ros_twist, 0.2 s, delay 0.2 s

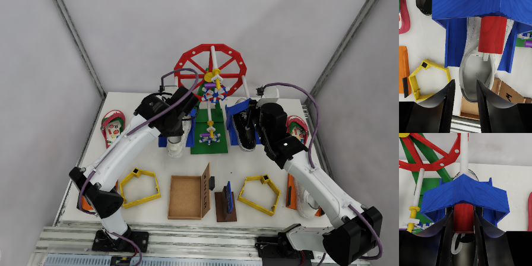R 407 -161 307, 96 9 -27, 9 -100 0, 26. L 319 136 291, 61 16 -78, 17 -98 -7, 26. Camera -127 33 931, 57 0 -82, 3 -100 3

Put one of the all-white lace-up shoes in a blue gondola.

right_twist: {linear: {x: 0.000, y: 0.000, z: 0.000}, angular: {x: 0.00, y: 0.00, z: 0.00}}
right_gripper: {position: 0.000}
left_twist: {linear: {x: -0.118, y: -0.040, z: -0.017}, angular: {x: -0.16, y: -0.09, z: -0.17}}
left_gripper: {position: 0.026}
